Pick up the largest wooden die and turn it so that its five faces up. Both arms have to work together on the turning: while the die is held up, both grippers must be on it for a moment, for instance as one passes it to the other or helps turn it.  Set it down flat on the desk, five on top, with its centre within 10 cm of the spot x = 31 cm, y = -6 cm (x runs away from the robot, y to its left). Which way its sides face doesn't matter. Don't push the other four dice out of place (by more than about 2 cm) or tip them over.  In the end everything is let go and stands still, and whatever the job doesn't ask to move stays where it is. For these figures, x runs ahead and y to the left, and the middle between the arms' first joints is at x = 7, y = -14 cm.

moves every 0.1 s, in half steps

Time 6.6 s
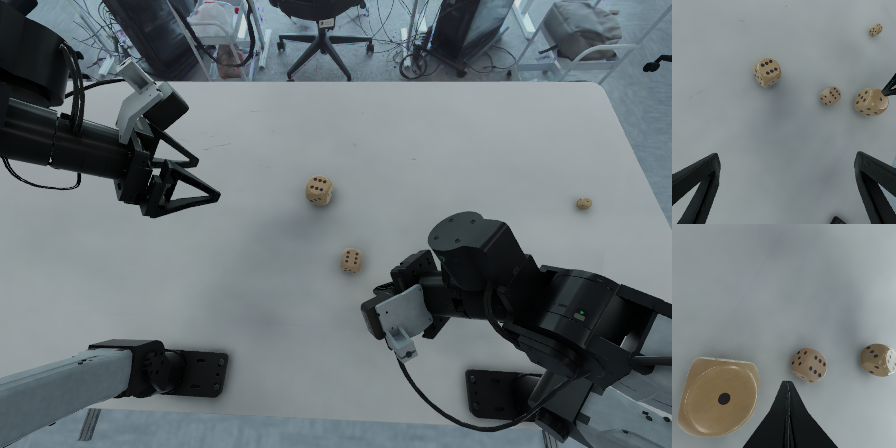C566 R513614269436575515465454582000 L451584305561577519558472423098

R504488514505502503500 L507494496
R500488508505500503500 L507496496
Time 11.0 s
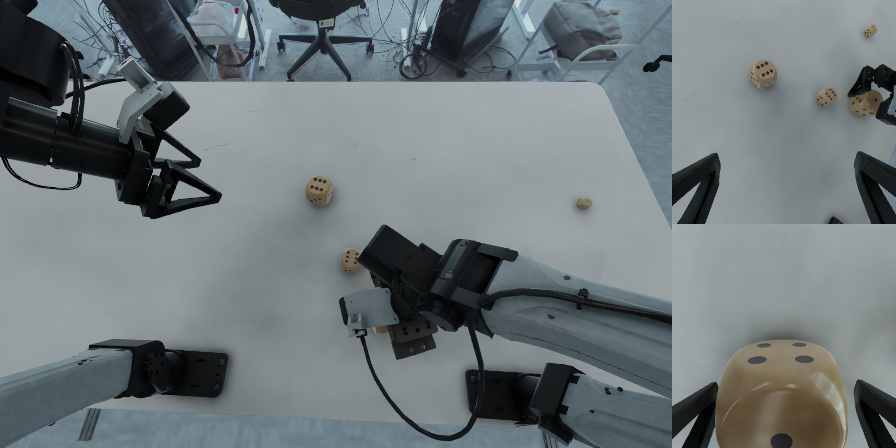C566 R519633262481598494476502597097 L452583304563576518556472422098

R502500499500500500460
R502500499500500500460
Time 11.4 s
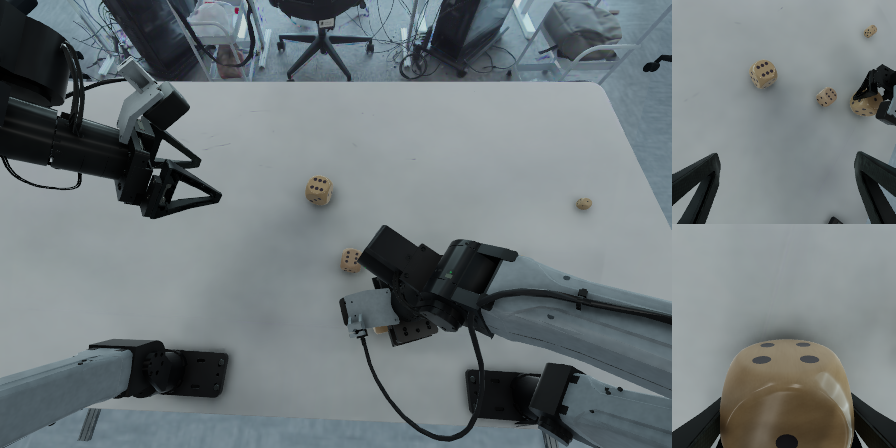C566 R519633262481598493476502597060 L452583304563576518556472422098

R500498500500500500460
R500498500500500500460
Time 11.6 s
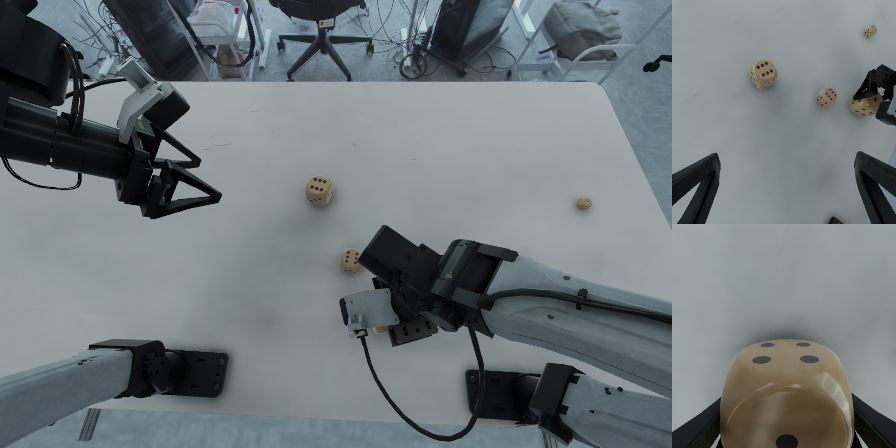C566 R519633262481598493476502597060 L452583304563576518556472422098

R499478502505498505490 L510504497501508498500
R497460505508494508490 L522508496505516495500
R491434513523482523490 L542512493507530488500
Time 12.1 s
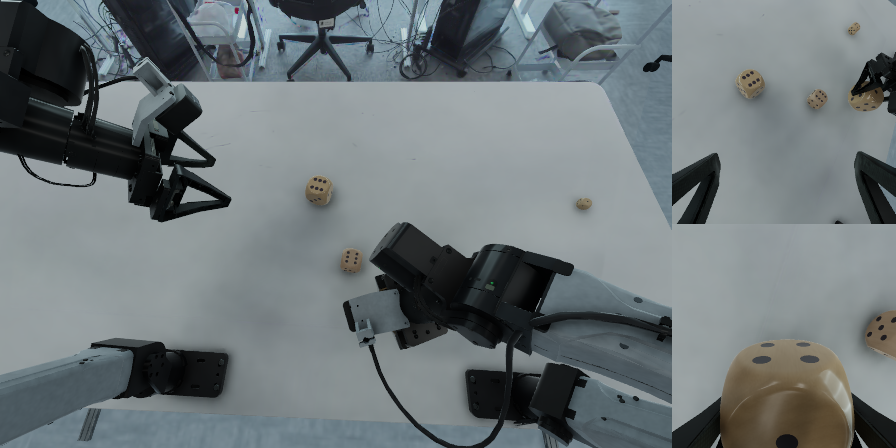C566 R518624263469595502469488594060 L458584303568572511544472415098

R468420542550460546490 L570530489507552473500
R455430556553458548490 L572526489509554473500
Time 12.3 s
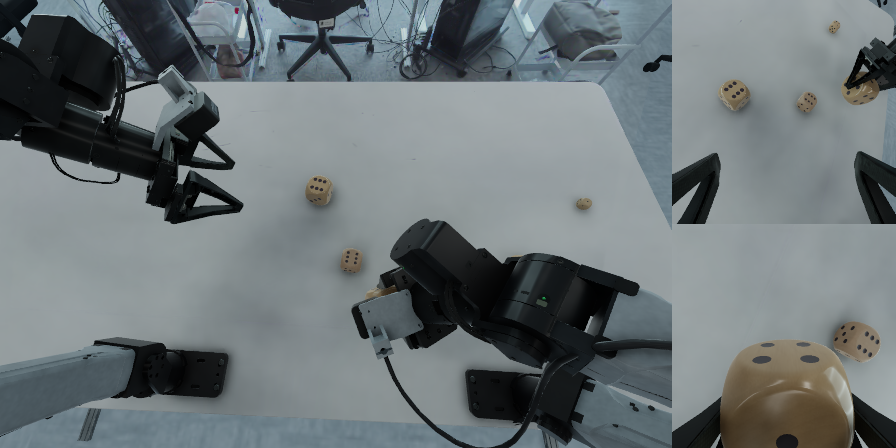C566 R518619266459591509463474589060 L463586303573569503531471410098

R443432563556456551490 L573522486513554472500
R434432568559452554490 L572522484512554470500
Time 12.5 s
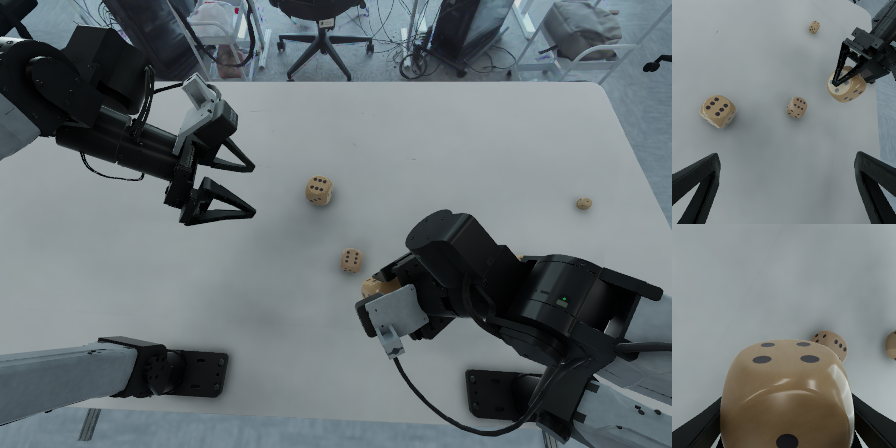C566 R516616270449585515459461583060 L469588302576564494517471406098

R425428573562450560490 L570520483512554470500
R420426578565450563490 L568520481512554470500
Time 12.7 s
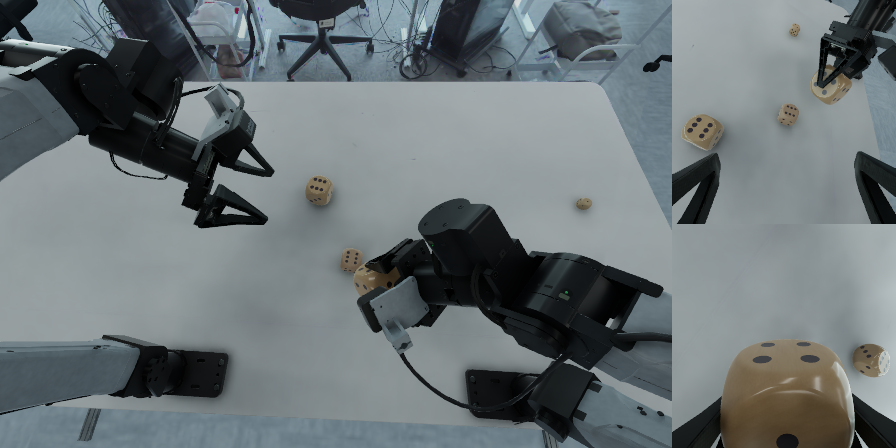C566 R513615273441579517457451576060 L473590301578561487506472404098

R416426579566450565490 L567516480514554469500
R414428580567448564490 L564514476514554467500
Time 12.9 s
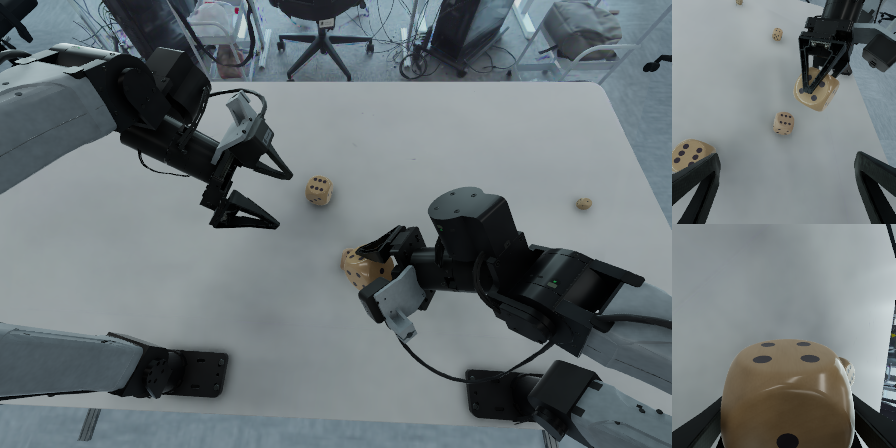C566 R508612280427566520458434563060 L480592300580556476488476404098

R414426580570448566490 L560514471512552468500
R425424566564456559490 L552516469509548471500
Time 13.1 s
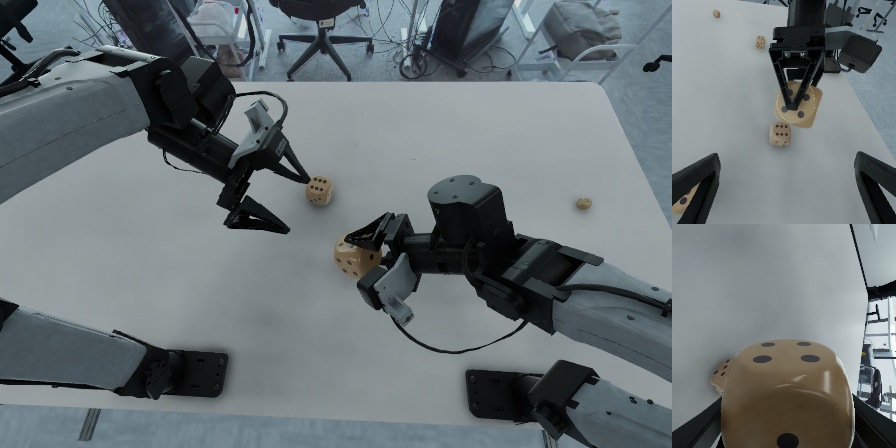C566 R505612284420557519459426554060 L484594299579552469477479405098

R437424550558462553490 L543514467507542473500
R454428529545472542490 L548518464502528479500
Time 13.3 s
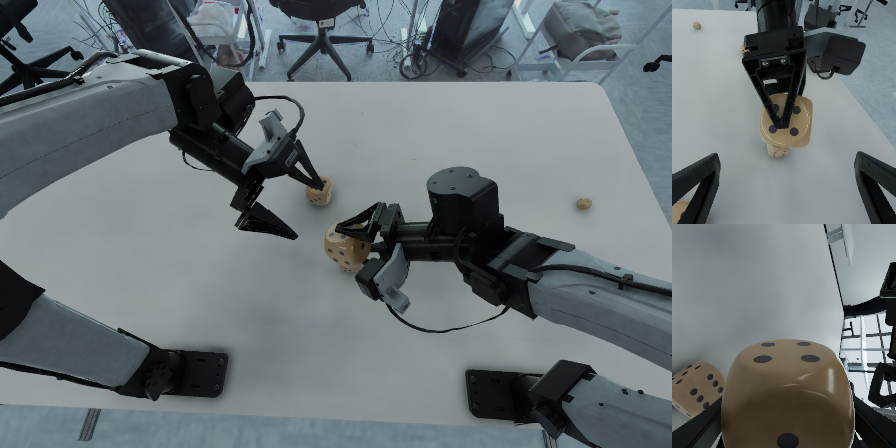C566 R500610289413546517464417542060 L488595297578549461465484408098

R469440517533482530490 L555522458500516485500
R480452510524488520490 L559528457497508490500
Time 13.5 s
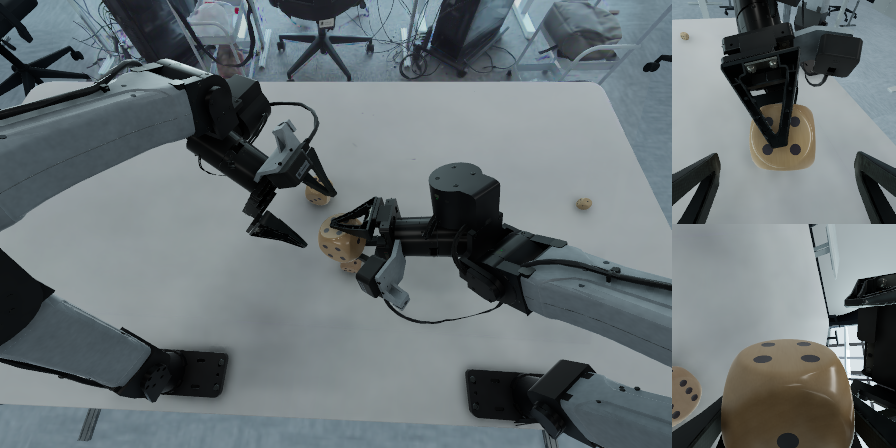C566 R498607290409539515468412535060 L492597294577547457458487410098

R488464508518494514490 L558532461495500495500
R490474509513496511490 L546518477496496495500
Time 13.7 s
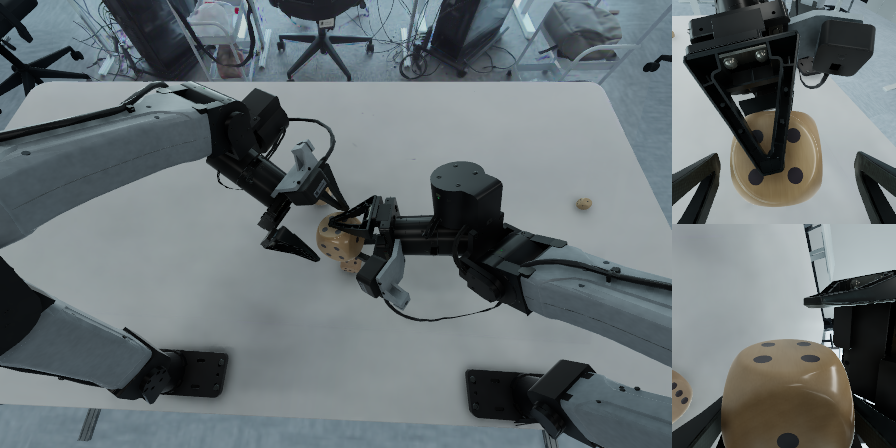C566 R497605290408536515470410532060 L497601289576547454456486412098

R492478508513498509490 L536510488498494494500
R494482508510498508490 L520502497498494494500
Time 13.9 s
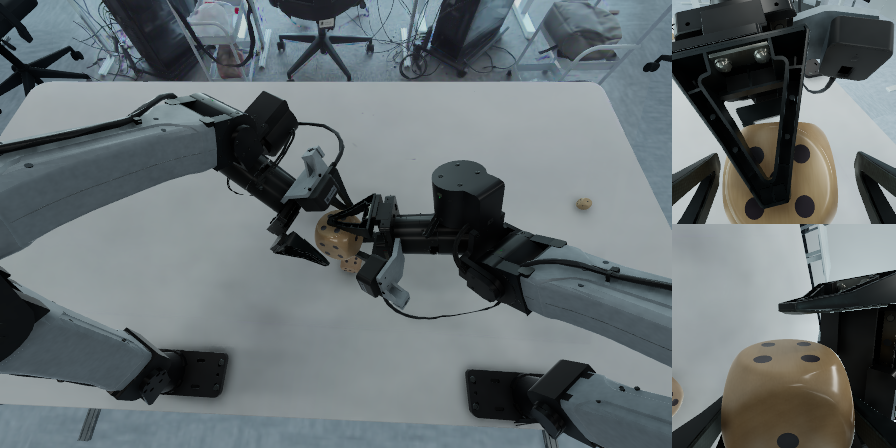C566 R497604290407534515471409529060 L500602288577546456456487411098

R496488507507500504490 L510500497496496495500
R499494504 L501496498495498495500
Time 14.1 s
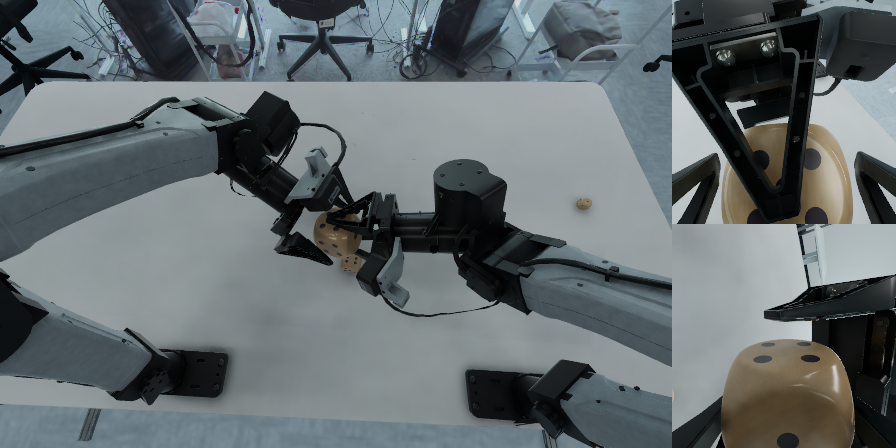C566 R497603291407532515473408527060 L501602289577546456457487411098

R499498504 L498496494495498497500
L498496492495500497500
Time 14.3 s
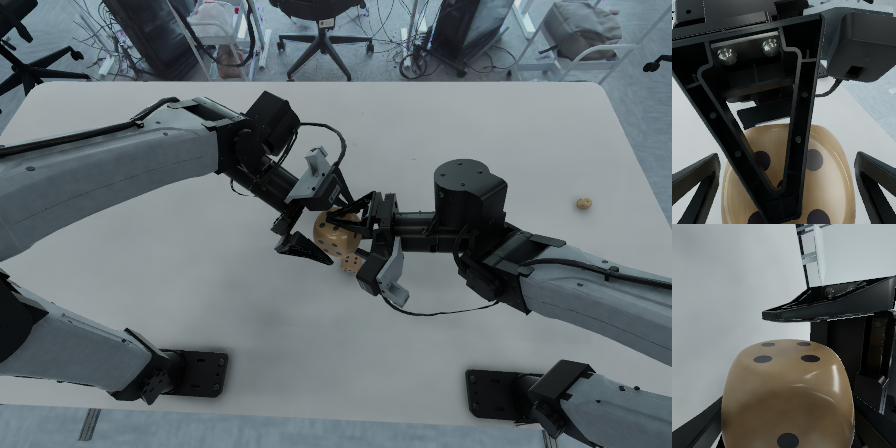C566 R496602291406532515473407527060 L501602289577546456457487410098

L498498492495500497500
L497498490
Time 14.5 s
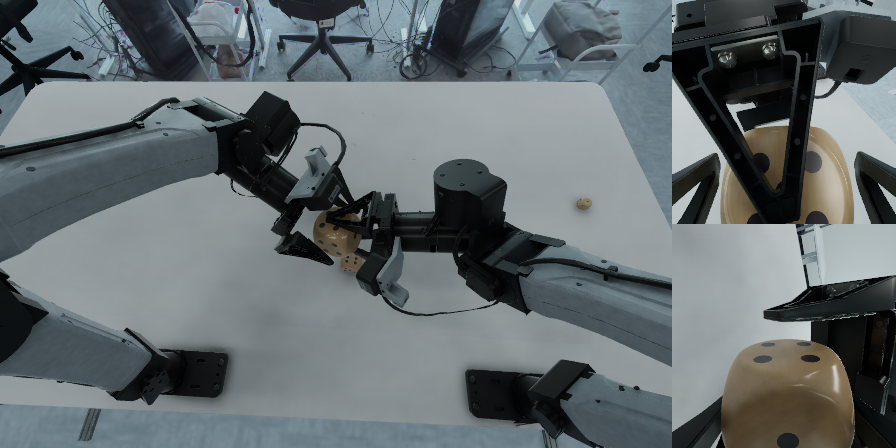C566 R496602291406532515473408527060 L501602288578545456457486411098

L496498493
L497498497
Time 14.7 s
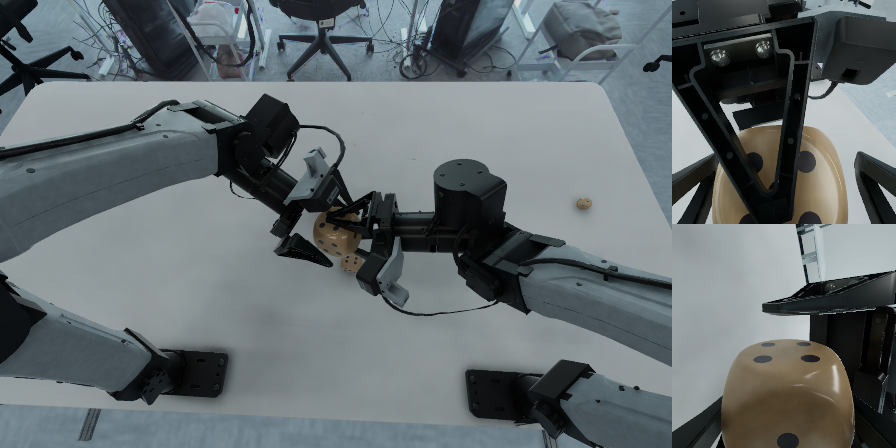C566 R496602291406532515473408527060 L501602288578544456457486411098

hold
hold
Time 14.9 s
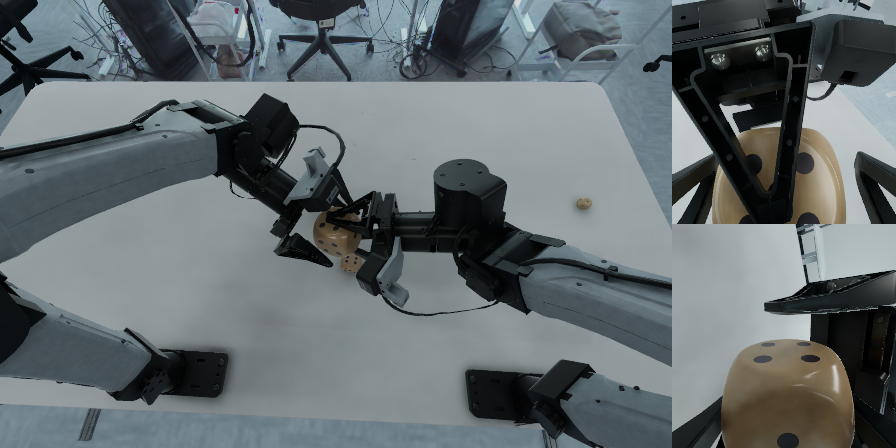C566 R496602291406532515473408527060 L501602288578544455457486411098

hold
hold
L500500500500500500460
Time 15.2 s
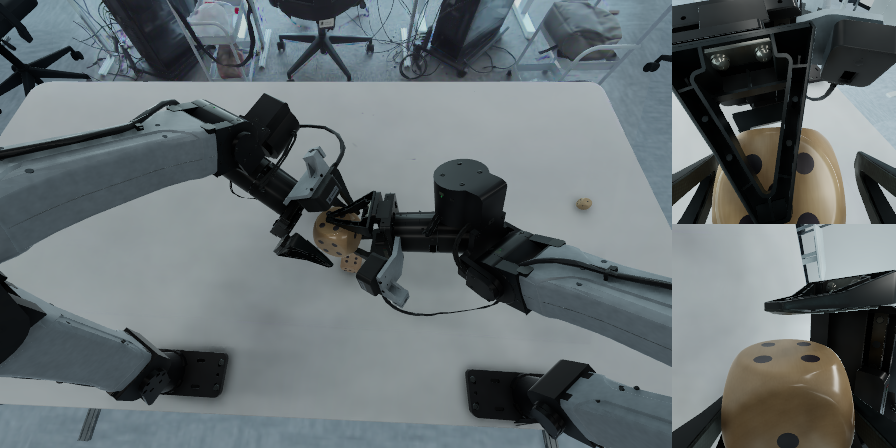C566 R496602291406532515473408527060 L501602288578544455457486411089

L500500500500500500460
L500500500500500500460
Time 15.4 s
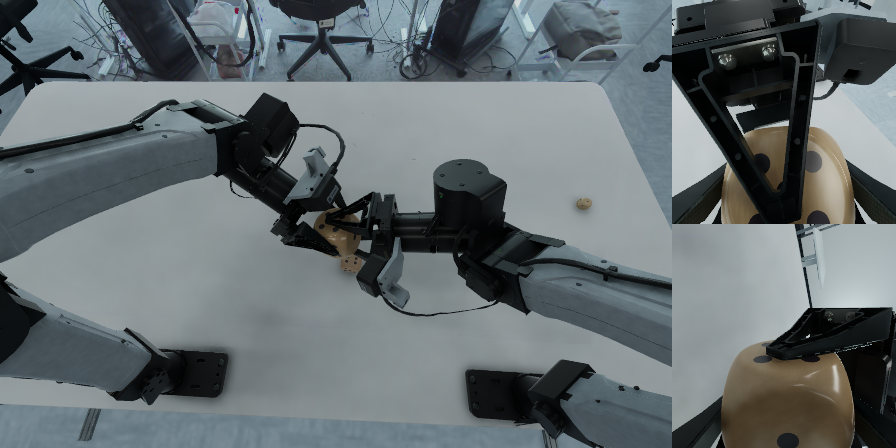C566 R496602290406531514473407526060 L501602288578544456457487411061

R502502506 L499500498498500501460
R502502506 L499500498498500501460
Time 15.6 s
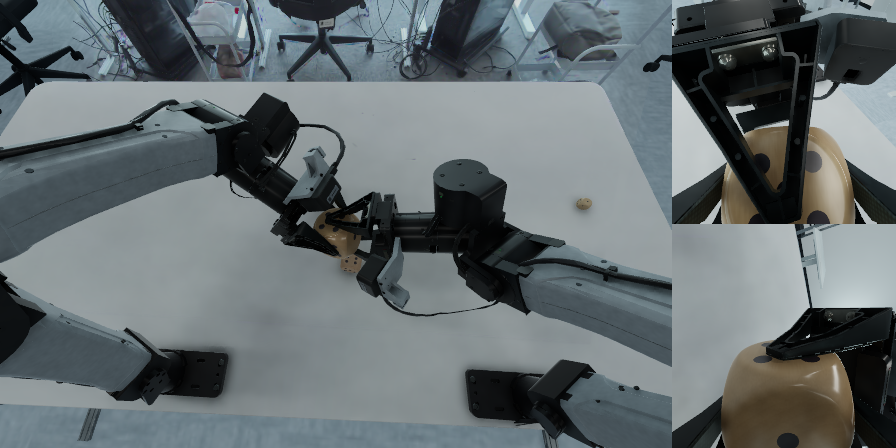C566 R496602290406531514473407526060 L501602288578544456457487411061

R502502506 L499500498498500501460
R501500504
R501500504
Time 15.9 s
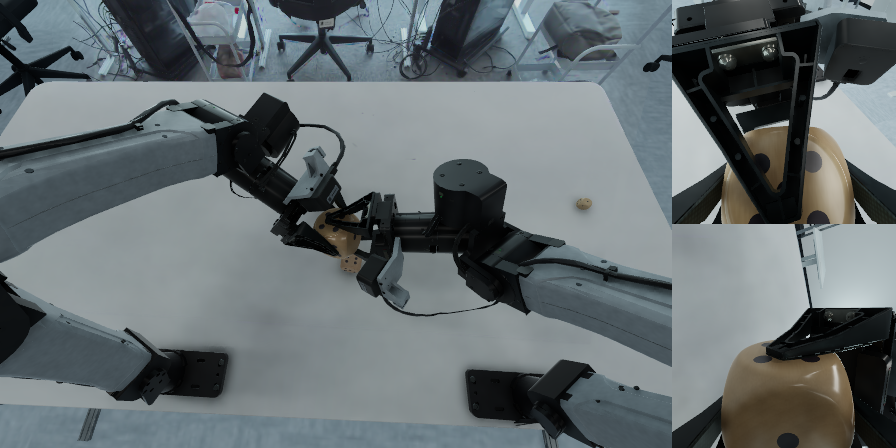C566 R496602290406531514473407526060 L501602288578544456457487411061

R501502504499502498519
R501500504499502498519
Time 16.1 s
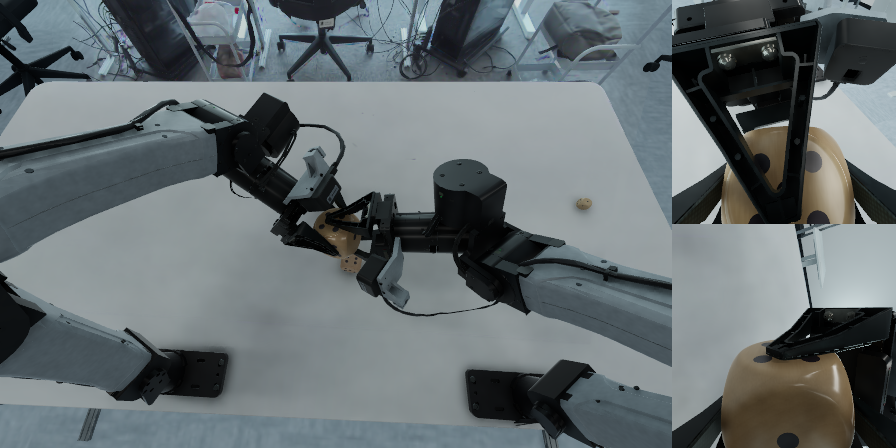C566 R496602291406532515473407526069 L501602288578544456457486411061

R501500504499502498518
R500502494
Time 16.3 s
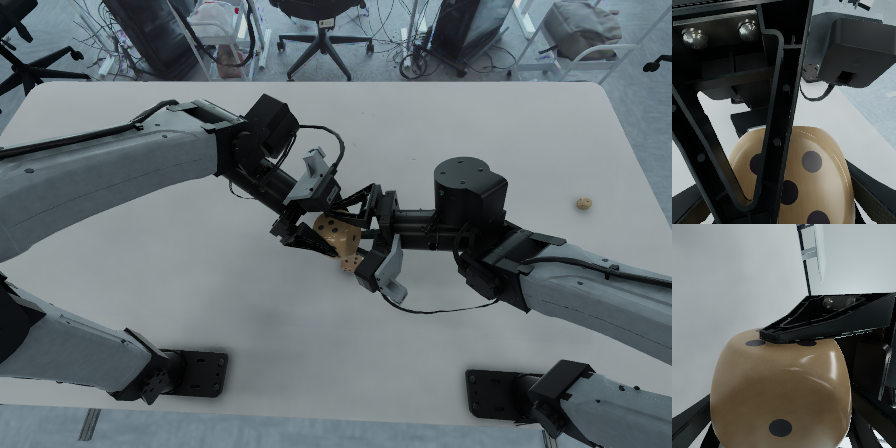C566 R497602292407532518473407526078 L501602288578544455457485411061

R499504490
R499502490
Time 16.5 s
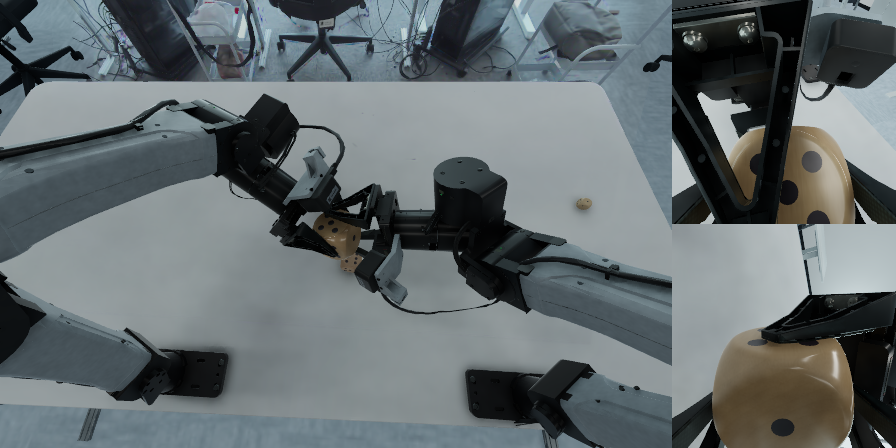C566 R497602292407533517473408527078 L501602288578544455457485411061

R499502490
R522492488499496502520
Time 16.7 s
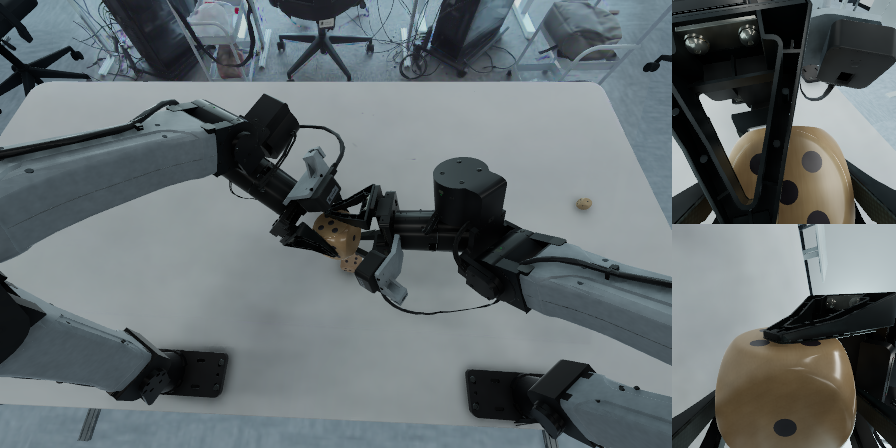C566 R497603292407533517472408527082 L501602288578544455457485411061

R545484483499496502520
R579472478501496502511 L490510501505502503490
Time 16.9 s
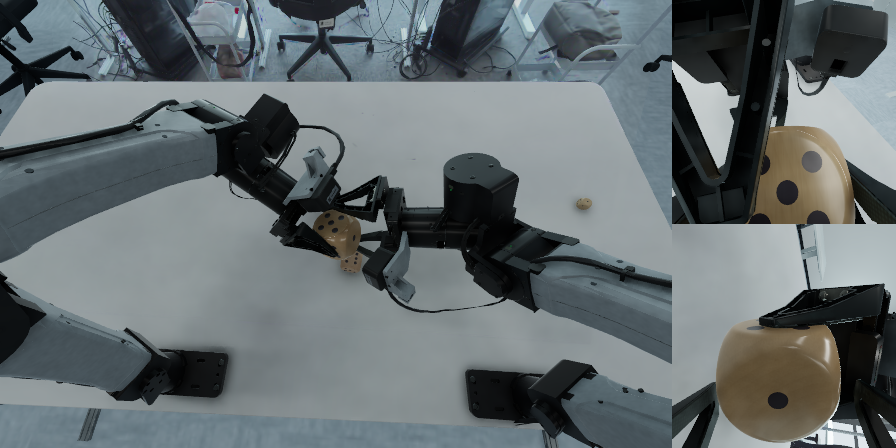C566 R499601293407532518473408527097 L501602288578544455457485411061

R601470466 L477520500510504506490
R596480486481506497500 L446548498519510516490
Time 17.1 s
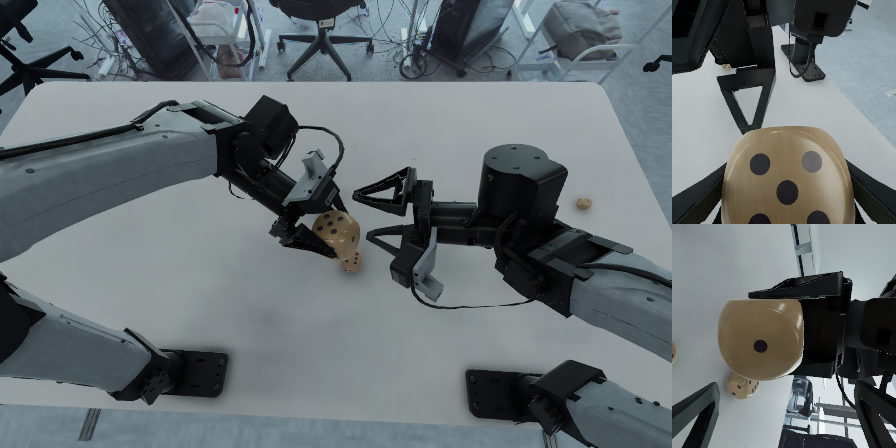C566 R507596293407530521475406524097 L500602287578544455456486411061

R581492507461518494500 L418576498528514526490
R562500529446532492500 L403602495536518534490
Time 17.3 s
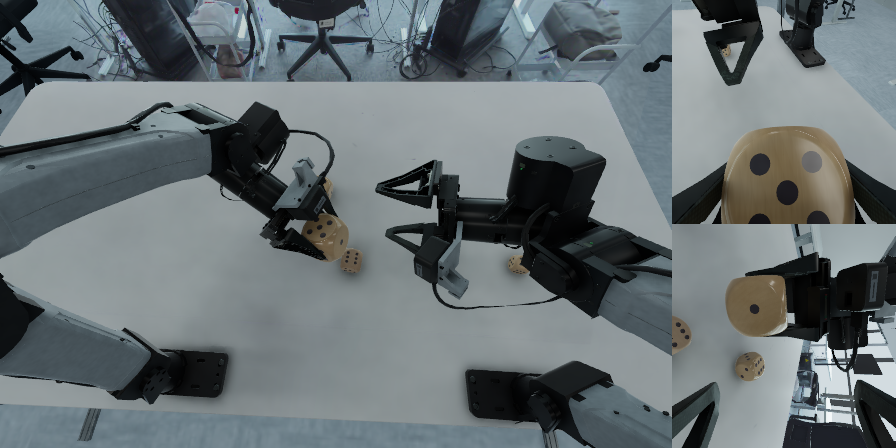C566 R516594295409533525476409533097 L494608288575550457455490411061

R554490545440542494500 L400616492540524539490
R556484551439550498500 L421614493539526537490
